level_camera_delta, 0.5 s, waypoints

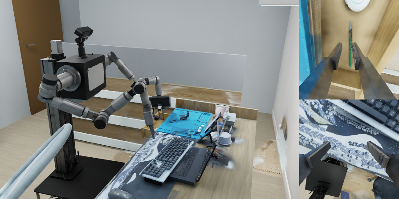R 21 706 1358, 21 98 1, 1 1 -100, 67. L 92 823 1838, 12 99 -2, -98 12 18, 19. Base. Camera 809, 0 34 94, 100 0 0

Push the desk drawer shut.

R500500500500500500501 L500478501 B500500500
